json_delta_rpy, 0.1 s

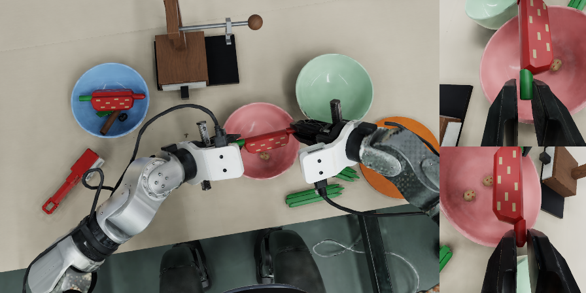R 295 -118 92, 43 61 -66, 77 13 62, 10. L 287 -18 77, 33 -77 -55, -92 -12 -38, 10. Camera 146 27 816, 19 -2 -98, -12 -99 0

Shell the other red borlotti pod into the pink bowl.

{"right": {"position": {"x": 0.6, "y": 0.2, "z": 0.2}, "rotation": {"roll": 0.3, "pitch": -6.1, "yaw": 1.1}, "grip": 0.00}, "left": {"position": {"x": 0.9, "y": -0.1, "z": 0.1}, "rotation": {"roll": -0.2, "pitch": 2.7, "yaw": -0.5}, "grip": 0.00}}
